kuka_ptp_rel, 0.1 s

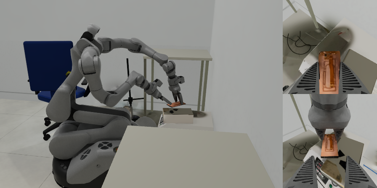R joints -42 16 -44 -101 18 -66 -34, 511 234 503, 66 35 -66, 47 -88 -1, 97. L joints -38 48 111 -84 -151 15 59, 625 297 473, 30 16 -94, 46 -89 0, 64. Base. Camera 233 -1596 1238, 4 94 -34, 100 -4 0

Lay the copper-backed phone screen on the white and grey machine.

R: PTP_REL {A1 0.07, A2 0.00, A3 0.00, A4 0.00, A5 0.00, A6 0.00, A7 0.07}
L: PTP_REL {A1 -0.03, A2 0.00, A3 0.00, A4 -0.16, A5 -0.05, A6 -0.10, A7 0.05}
L: GRIP(61.4)
